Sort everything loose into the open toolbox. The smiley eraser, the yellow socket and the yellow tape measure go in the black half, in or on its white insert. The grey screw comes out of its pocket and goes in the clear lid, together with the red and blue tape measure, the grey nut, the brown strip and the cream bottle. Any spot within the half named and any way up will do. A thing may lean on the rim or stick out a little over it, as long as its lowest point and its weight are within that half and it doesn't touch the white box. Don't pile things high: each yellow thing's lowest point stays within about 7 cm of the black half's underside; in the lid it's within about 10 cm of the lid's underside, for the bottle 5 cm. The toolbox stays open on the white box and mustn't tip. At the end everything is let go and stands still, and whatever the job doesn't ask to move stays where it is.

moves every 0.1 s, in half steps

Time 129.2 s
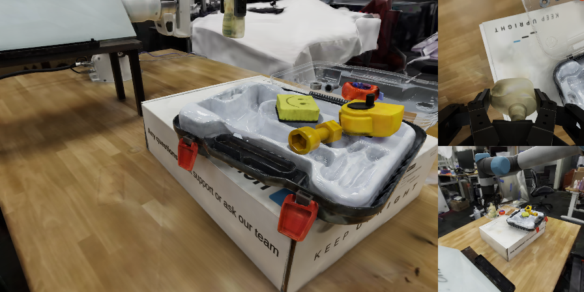C530 R503516405500600500539500408057

R506488497
R502492498
R500498500
hold
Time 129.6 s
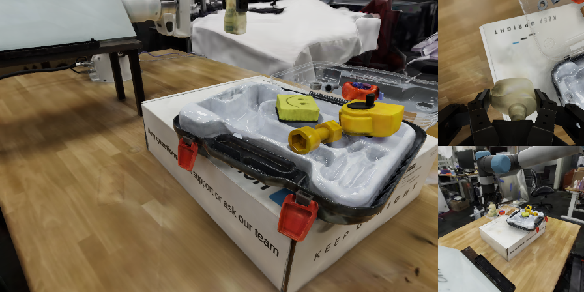C530 R503514405500600500539500408057

hold
R498504500
R498504500
R498504500
R498504500
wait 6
R551524488500504500490
R663582449500512500490
R767640398500518500490
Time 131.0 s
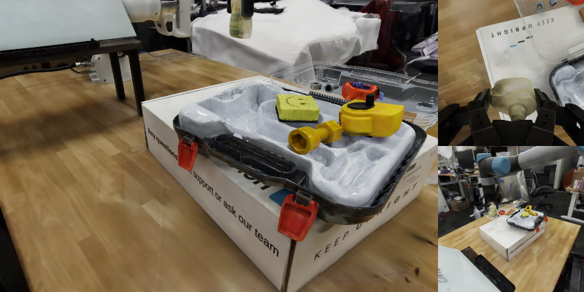C530 R510518403500600500537500407057

R748630404500516500490
R691602419500512500490
R663592419500510500490
R608562442500506500490
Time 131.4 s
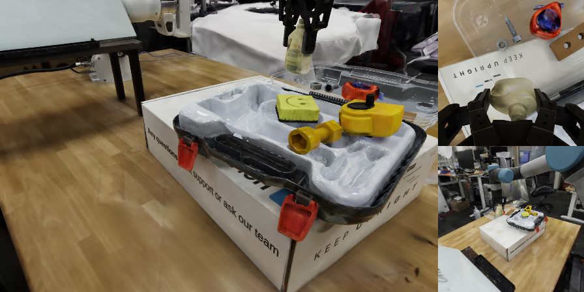C530 R535531393500600500532500405057

R575544458
R547526474
R527514487
R515508492
